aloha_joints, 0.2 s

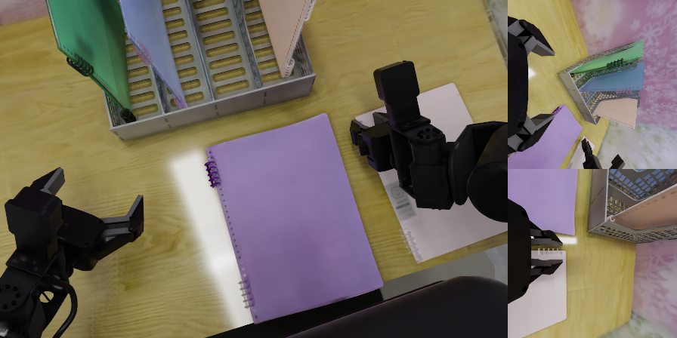R joints 17 -34 10 -127 -63 54 -44, 331 -219 36, 55 3 -84, 5 -100 0, 30. L joints 37 35 6 -143 22 39 -14, 332 182 157, 70 -48 -53, -57 -82 -1, 106. Camera 154 27 839, 20 -6 -98, -28 -96 0
[0.645, 0.609, 0.102, -2.504, 0.377, 0.676, -0.236, 0.99, 0.298, -0.591, 0.178, -2.212, -1.092, 0.946, -0.775, 0.28]

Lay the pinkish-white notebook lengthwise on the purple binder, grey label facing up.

[0.645, 0.609, 0.102, -2.504, 0.377, 0.676, -0.236, 1.00, 0.289, -0.587, 0.188, -2.196, -1.085, 0.944, -0.768, 0.29]
